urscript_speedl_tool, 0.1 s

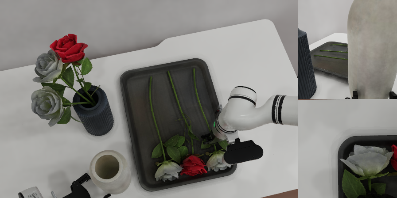R 196 997 266, 0 100 3, -97 1 -23, 3. L -136 941 121, 74 42 52, 57 0 -82, 60. Camera 1039, 0 93 38, 100 0 0

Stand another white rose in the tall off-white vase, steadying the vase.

speedl(in_tool([0.015, 0.039, -0.178, -0.12, 0.20, 0.18]), a=5) # right
rq_move(255) # right
speedl(in_tool([0.002, -0.004, 0.004, 0.00, 0.00, 0.00]), a=5) # left
rq_move(0) # left
